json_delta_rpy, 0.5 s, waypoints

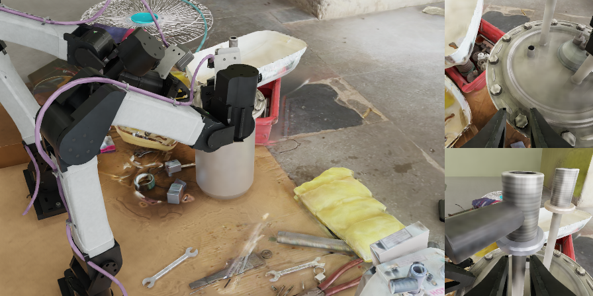R 358 29 298, 26 96 -5, 97 -26 4, 17. L 301 81 254, 83 16 -53, 17 -99 -2, 19. Camera -86 -905 859, 35 74 -58, 90 -44 0

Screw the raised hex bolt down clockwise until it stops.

{"right": {"position": {"x": -3.8, "y": 4.7, "z": -0.6}, "rotation": {"roll": -0.1, "pitch": -0.6, "yaw": 1.1}, "grip": 0.00}, "left": {"position": {"x": 1.2, "y": -1.8, "z": -2.3}, "rotation": {"roll": -0.6, "pitch": -0.1, "yaw": 1.0}}}
